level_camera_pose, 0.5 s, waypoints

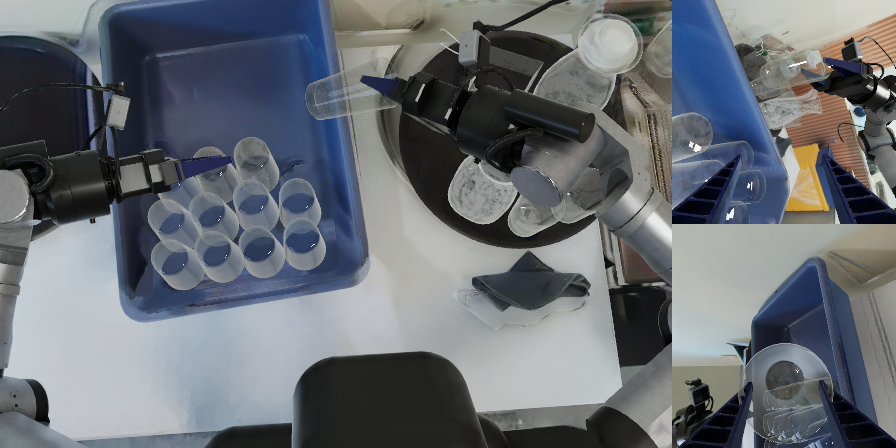R 59 999 411, -70 46 54, 55 83 1, 60. L -159 1024 316, 92 23 32, 33 -90 -29, 74. Camera 1269, 0 98 21, 100 0 0
R515750353430546554555583501060 L460756329592523532533410471074

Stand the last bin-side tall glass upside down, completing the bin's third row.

R496749334417507556507600498019 L457750326591493541501402482076
